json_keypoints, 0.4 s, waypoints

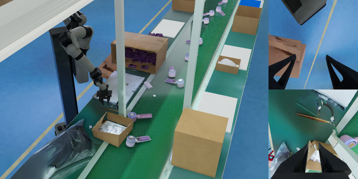R 76 -468 93, 3 -7 -100, 90 -42 6, 31. L 111 421 7, 0 1 -100, -82 57 0, 89. Base. Camera -434 -2118 1449, 33 74 -58, 91 -40 0
{"right": {"points": [72.6, -460.0, 212.8, 53.6, -457.5, 91.6, 99.3, -478.8, 94.6]}, "left": {"points": [110.7, 420.1, 127.2, 66.3, 452.3, 7.4, 155.5, 389.9, 7.0]}, "base": [0.0, 0.0, 0.000]}

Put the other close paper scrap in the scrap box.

{"right": {"points": [192.0, -396.1, 201.2, 170.8, -391.1, 80.4, 218.5, -411.1, 82.3]}, "left": {"points": [110.5, 420.1, 127.0, 66.2, 452.4, 7.2, 155.3, 389.9, 6.9]}}
